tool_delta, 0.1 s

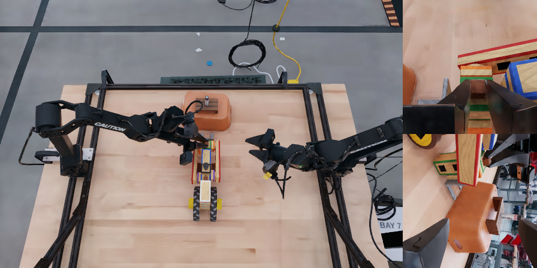R 155 878 343, -81 39 43, -29 -91 28, 60. L 0 913 369, 82 57 -2, -3 -1 -100, 13. Camera 1021, -1 91 41, 100 1 0

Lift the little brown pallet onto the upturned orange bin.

R500500500500500500501 L500500500500500500487
